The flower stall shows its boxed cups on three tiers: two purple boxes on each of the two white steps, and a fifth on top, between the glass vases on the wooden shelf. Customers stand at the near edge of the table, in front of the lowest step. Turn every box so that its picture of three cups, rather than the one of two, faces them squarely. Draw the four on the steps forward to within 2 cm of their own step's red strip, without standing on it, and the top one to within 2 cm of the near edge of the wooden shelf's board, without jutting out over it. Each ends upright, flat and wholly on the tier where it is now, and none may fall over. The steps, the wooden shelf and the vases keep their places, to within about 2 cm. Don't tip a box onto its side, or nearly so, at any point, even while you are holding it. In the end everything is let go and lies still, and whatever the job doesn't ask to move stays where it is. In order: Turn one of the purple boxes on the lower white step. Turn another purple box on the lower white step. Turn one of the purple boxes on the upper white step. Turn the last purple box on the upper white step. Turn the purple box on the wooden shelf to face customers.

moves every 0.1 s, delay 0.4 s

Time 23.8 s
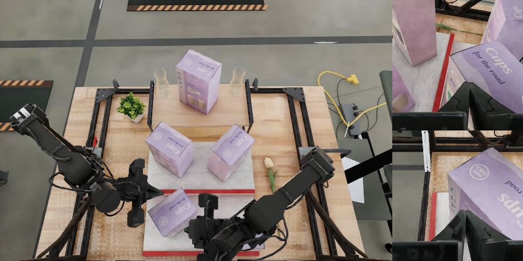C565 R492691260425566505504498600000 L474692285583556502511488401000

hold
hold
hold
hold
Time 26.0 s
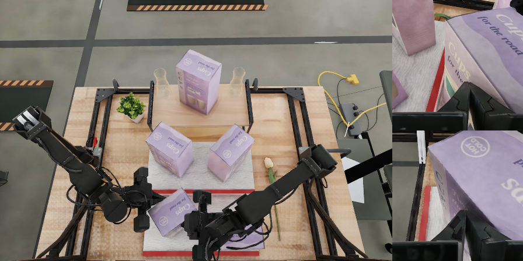C565 R489704264426567501500499600000 L476705283582556506514490401000

R501495506499498500500 L497494493500499499500
R502496506499497500500 L495496491501498499500
R503497508498497499500 L494496488502497499500
R504496508498497499500 L494496486502497498500
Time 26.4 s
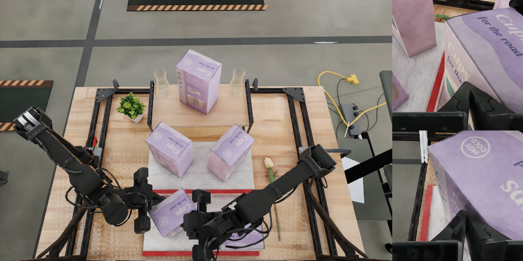C565 R489702264427568500499499600000 L475703282582556507514490401000

R503497510498496499500 L495496487502497498500
R502497510499497499500 L495496487503497499500
R501497511499497499500 L496497487503497499500
R501496511499497499500 L497496486503497498500
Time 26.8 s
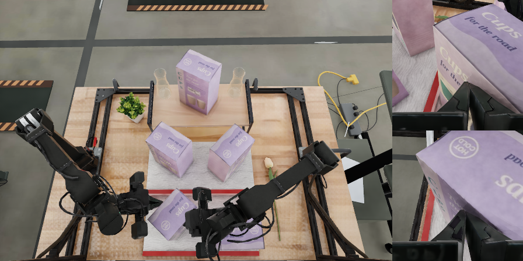C565 R492702264429570493493503600000 L473702278582555511517494402000

R499495510499497500500 L499497487503497498500
R498495508499496500500 L500496488503497498500
R497496508499496500500 L502497489503497498500
R496495507499496501500 L503496489503496498500
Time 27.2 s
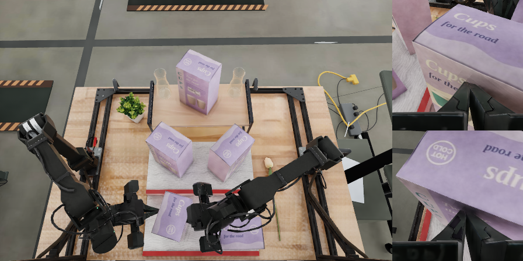C565 R493702268431572487487505599000 L471702272583554516520498402000

R495496507499496502500 L505497489503496497500
R494496506498496503500 L506496489503496496500
R493496504498495503500 L506497490503496496500
R491495503498495503500 L507496490503496496500
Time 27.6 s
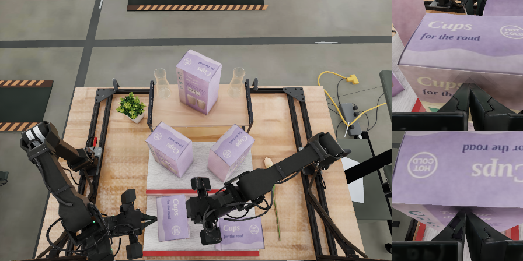C565 R493701271433573483481506598000 L471701267583552521523503403000

R492495501498494504500 L508496492503495495500
R492494499498494505500 L509496493503495495500
R494495498499496504500 L507497498502496496500
R495495496499496503500 L507496498501497496500
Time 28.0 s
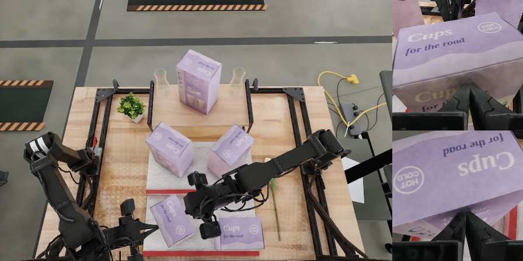C565 R491701273433571478475507597000 L472701261584548526527505404000

R495494494498495503500 L507496497502496496500
R495495494498495504500 L507496498502496496500
R495495493498495504500 L507496499503496496500
R496496493498494503500 L507497499503497496500
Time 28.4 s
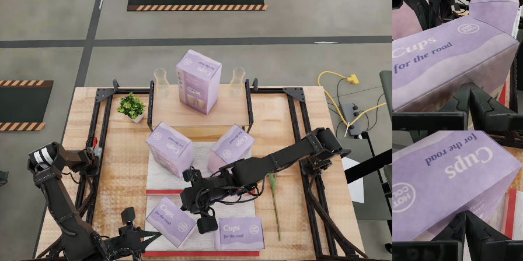C565 R489700275432568474471507595000 L474701257585543529530506405000

R496495492498494503500 L507496498503497496500
R497496493498495503500 L506497499502497497500
R497496492498496503500 L505497500502497497500
R498497492498496502500 L505497501502498497500
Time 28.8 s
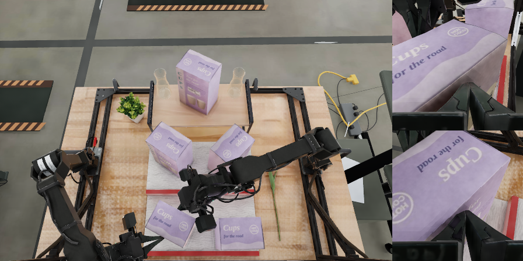C565 R486700275431565470466508594000 L476701254586538533533507406000

R498496491499495502500 L505497500502498497500
R498495490499495502500 L506497500502497497500
R498496491499495502500 L505497500502497497500
R499497492498496502500 L504497502502498498500
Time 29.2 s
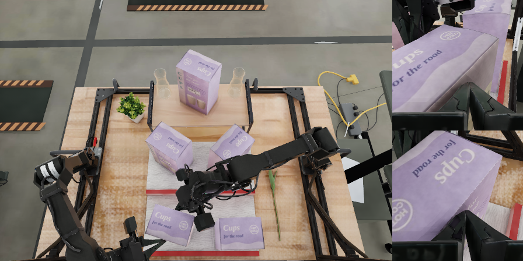C565 R484700275430563466462508592000 L477700253587535536535508407000

R500497491498496502500 L505497502502498498500
R499496490499496502500 L505497501502498498500
R499495490499495502500 L505497501502498497500
R499496490498494502500 L505497500502498497500
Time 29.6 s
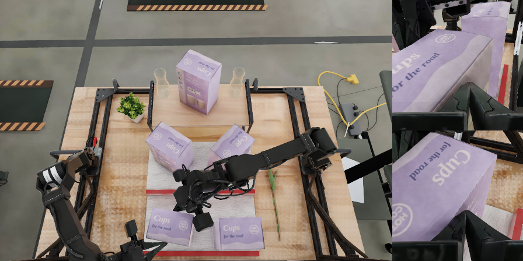C565 R483700274431562463459508591000 L478700251587532538537509408000

R500497491498495502500 L504498501502498498500
R499496490499496502500 L504498501502498499500
R500497490499496501500 L504498501502498498500
R500496491499497501500 L504498502
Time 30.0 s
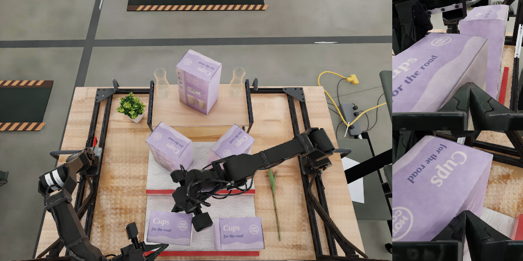C565 R482700273431560460455508589000 L479700250587528540538511408000

R502496492 L503497504
R502496493 L503498504
R502496492 L503498504
R502497493 L502498504
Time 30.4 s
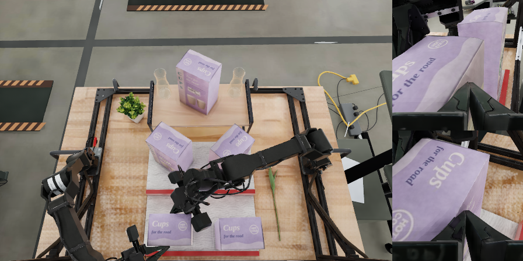C565 R481700272432559458453509588000 L480700249587526542540512409000

R502497493 L502498504
R502497493 L502498504
R502497493 L502498504
R502496493 L502498504
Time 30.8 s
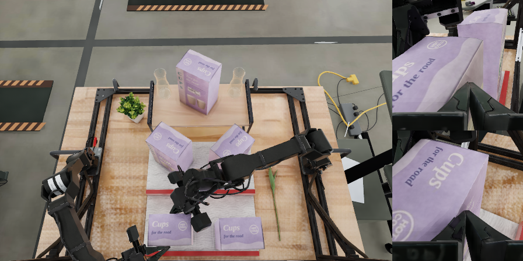C565 R481700272432560458453508588000 L480700249587526542540512409000

R502496493 L502498504
R502496493 L502498504
R502496493 L502498504
R502496493 L502498504
R502496490 L502498501
R502496487 L502497499
R502497487 L502497498
R502498487 L502498498
R503501489 L502501501
R502502491 L502503503
R503504493 L502504504
R503503493 L503505504
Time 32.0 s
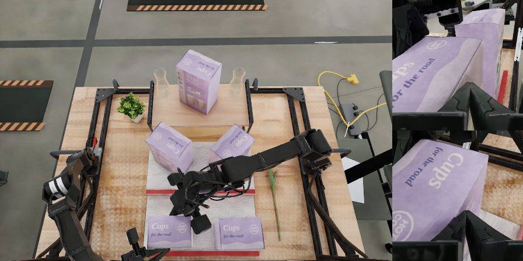C565 R481700270431559458453508588000 L480700247587526542540512409000

R503501498 L503502498
R504500504 L503500492
R503500502 L502499494
R501497504 L501497494
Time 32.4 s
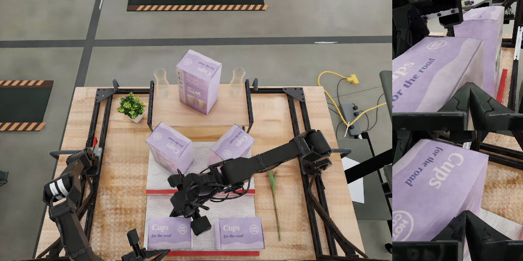C565 R481701270431559458453508588000 L480701247587525542540511409000

R500494506 L501494492
R501490505 L500490493
R500485503 L500487496
R500486501 L500488499
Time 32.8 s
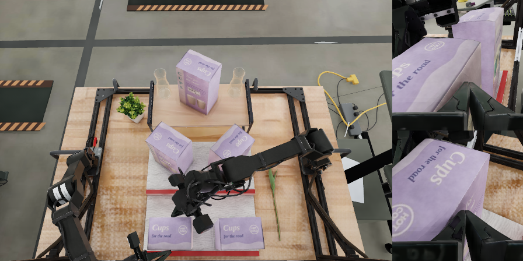C565 R482701270432558455450509586000 L481701245587525543541512410000

R500487500 L500488500
R501487500 L500486500
R500485500 L501485500
R500487500 L500489500
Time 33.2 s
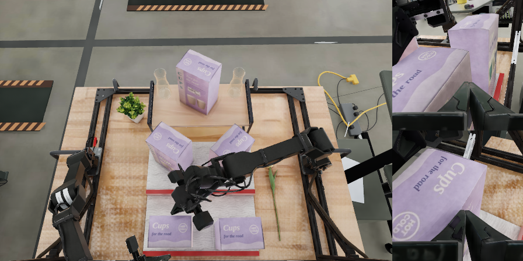C565 R482696272432558454450509586000 L481697243587525543541513410000

R501491505500501500500 L500492505500501501500
R502493511500502499500 L498494510500502503500
R502493514501503499500 L498494512499502504500
R502492513501503500500 L498494513498501503500
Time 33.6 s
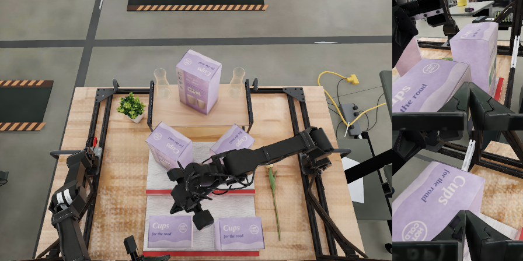C565 R482690272432558454450509586000 L481691243587525543541512410000

R502494510 L499496509499501502500
R501495510500503500500 L499496510499501502500
R501496513501504499500 L498496512499501503500
R501494514501504499500 L498495515499502503500
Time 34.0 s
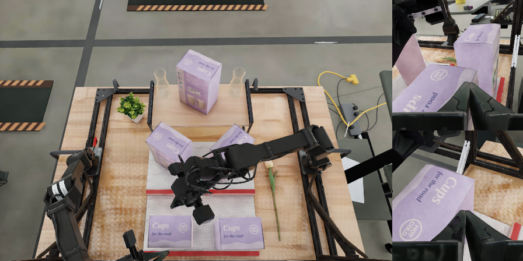C565 R483688276432559457453509588000 L480689247587529541539513409000

R501493514500503500500 L498495514499502503500
R501495512500503500500 L498496512499502503500
R501497513 L499497513499501503500
R501497513501503499500 L499497514500502503500
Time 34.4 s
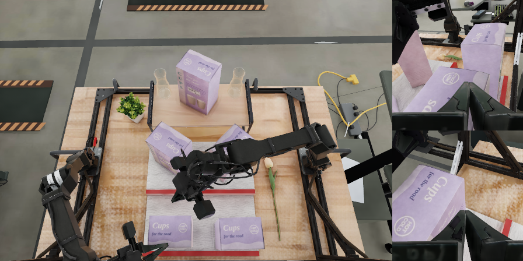C565 R483686281430560461457508590000 L480687252586532539537513408000

R501496513500503500500 L498497514500502502500
R501496514500504500500 L498497514499502502500
R501497513 L498498513499502502500
R501497512501503499500 L498498513499502503500
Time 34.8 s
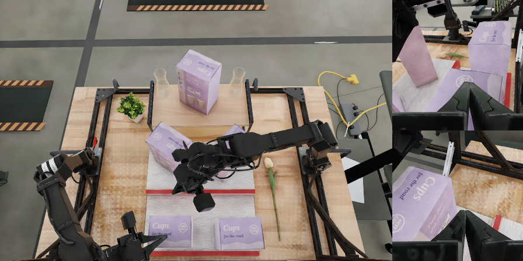C565 R483684286429560463460509591000 L479685257586536537534514407000

R500497513 L498498514500503503500
R500497514500503500500 L498499515499503502500
R500497514500504500500 L499499515500502502500
R501498511500503500500 L499499513500502502500
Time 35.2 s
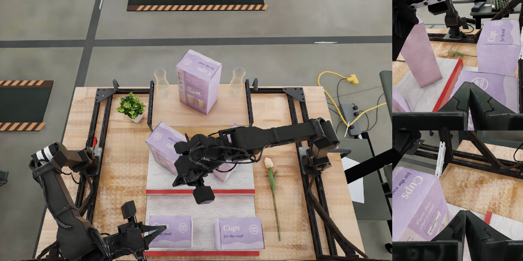C565 R484683291428561466464509593000 L478684262586539534531514406000

R501498511500503500500 L498499513500502502500
R501498512500502499500 L498499513500503502500
R500498513501503499500 L498499514500503502500
R500498514501503499500 L498499515499503502500
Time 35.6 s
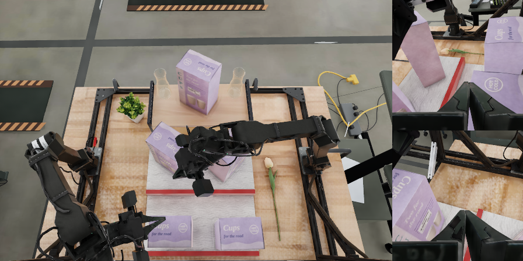C565 R484682296427561469467508594000 L478683268586541531528514405000

R500499512 L498499513
R501498511500502500500 L498500513500502501500
R501499512500503500500 L498500514500503501500
R501499513500503500500 L498500515500503501500
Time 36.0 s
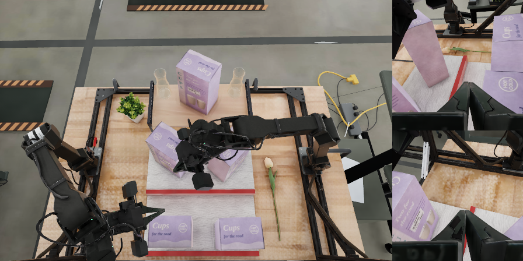C565 R484681301426562473471508595000 L477682274586544527523514404000

R501499513500503499500 L498500515500503501500
R501498512 L498500513500503501500
R500498512500503500500 L498500513500503501500
R500499511500503500500 L498500514500503501500
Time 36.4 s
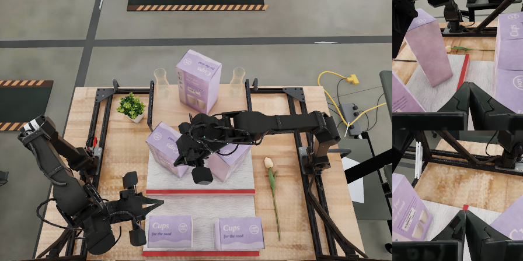C565 R484681306426562475474508596000 L476682279586545524520514403000

R501500513500503499500 L497501515
R501500513500503499500 L497501514500503501500
R501499512 L498501513500503501500
R501499511501503500500 L498501513500503501500
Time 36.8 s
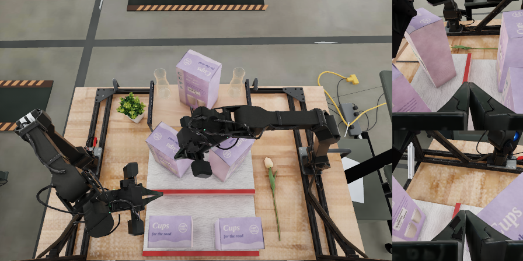C565 R485680311425562478478508597000 L475681285586546521516514402000

R501499512 L497501514500503501500
R501501512500503499500 L497501514500503501500
R500501514500504499500 L497502514500503500500
R500500511 L498502513500503500500
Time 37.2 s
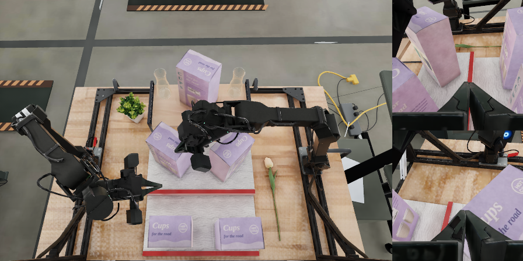C565 R485680316425563481482508598000 L474682290586547517512514402000

R500500512500502499500 L497501513
R501501513500503499500 L497501513501503500500
R501501513 L497502514501503500500
R501502513500503499500 L497502515500503500500
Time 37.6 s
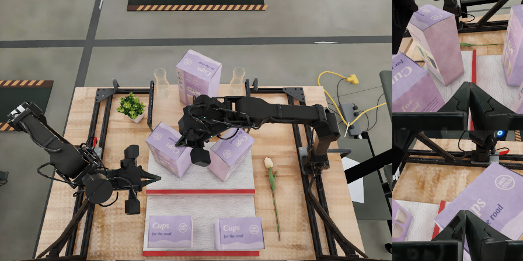C565 R485680321425564484486507599000 L473682296587548514508513401000

R500501512501503499500 L497502513500503500500
R500502510500503499500 L497502512
R500502510 L497502511501502500500
R500503511500502500500 L497502511500502500500
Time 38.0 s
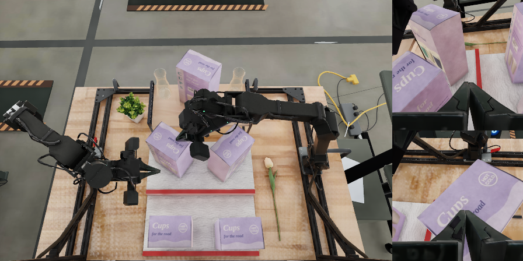C565 R485680326425565487490508599000 L472682301587548511505514401000

R501502509500502500500 L498502510500502500500
R501502507500502499500 L498502508500502500500
R501501507 L498502507
R500501507500501500500 L498502507500502500500
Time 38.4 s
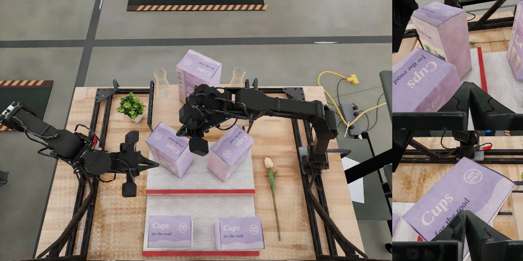C565 R486681331425565490493508599000 L471683306587548508502514401000

R500502505500501500500 L498501506
R500502505 L499501505
R500502505500501499500 L499501504500501500500
R500502504 L499502505
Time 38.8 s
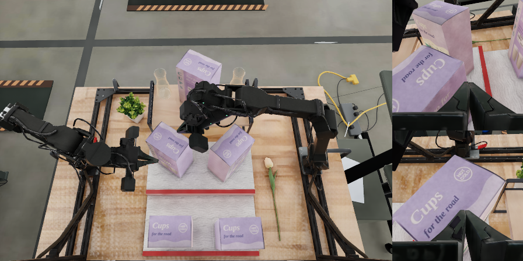C565 R486682333425566491495508600000 L470684309588548507500514401000

R500501504500501500500 L498502504500502499500
R500501504 L498502505
R500502504500501500500 L499502505
R500502505500502499500 L499501504
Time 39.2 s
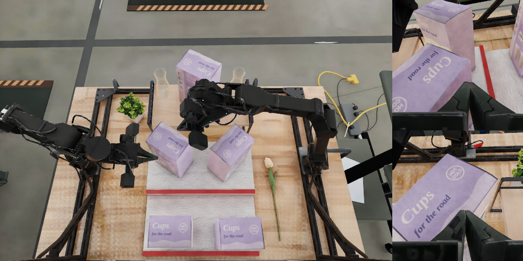C565 R486682335426566492496508600000 L469684311588548505498514401000

R500502505 L499501505501501500500
R500501505 L499501505
R500502505 L498501505
R500502505500501500500 L498501504500501500500
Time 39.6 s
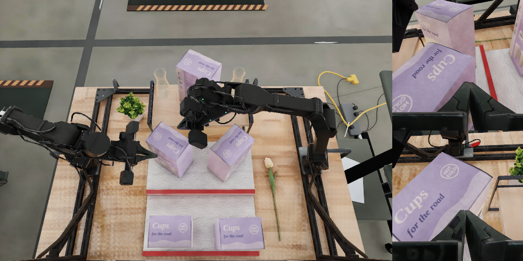C565 R486683337426566493497508600000 L469684313588547504497514401000

R500502503 L499501503
R500502501 L500502501
hold
hold
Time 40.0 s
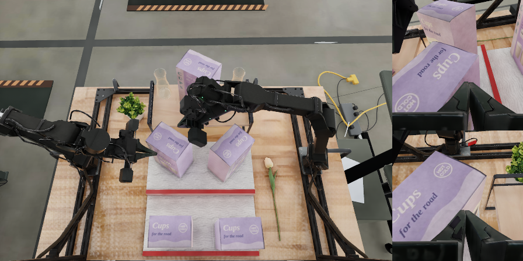C565 R486684339426567494499508600000 L468685315588547504496515401000

hold
R501505502501501500500 L500505501
R501511503 L501511502
R501511502 L500510501
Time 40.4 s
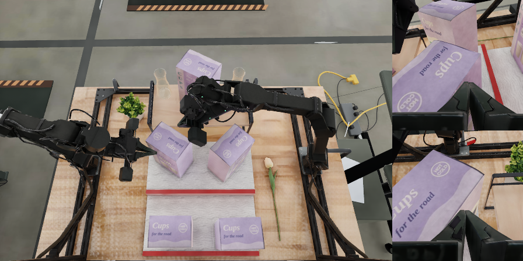C565 R486684339426567494499508600000 L468685315588547503496515401000

R500511500 L500510501
R500512500 L500512501
R499516498 L501515501
R499512498 L501511501
R499511498 L501511502
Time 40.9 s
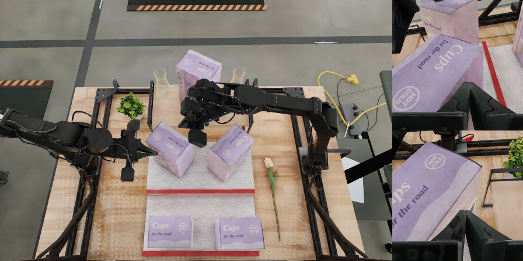C565 R487688340426567496500507600000 L468689316588547503496515401000

R498513497 L502513504
R498512497 L502511503
R496506494 L504506505
R494504492 L506503507
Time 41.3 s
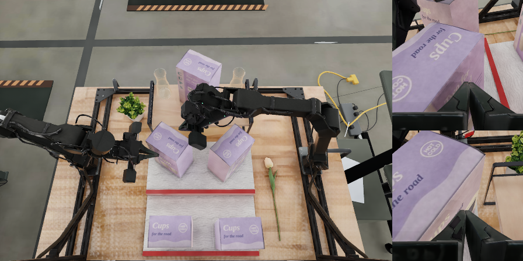C565 R486693339426567496500507600000 L469694316588547503496515401000

R493500491 L506500509
R493499490 L506498508
R496496492 L504494507
R498492493 L501492504
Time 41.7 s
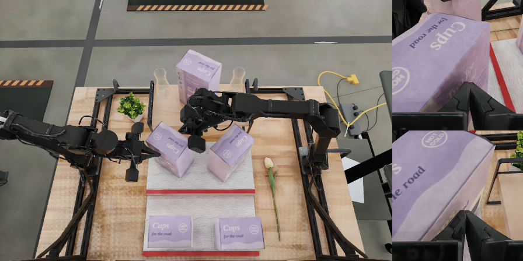C565 R485696337426567496500506600000 L470697318588547502495514401000

R499491492499499501500 L500491504
R500492491500500501500 L499492505500500499500
R503495488500501500500 L497494505499502498500
R505496486501501500500 L495496506498502498500
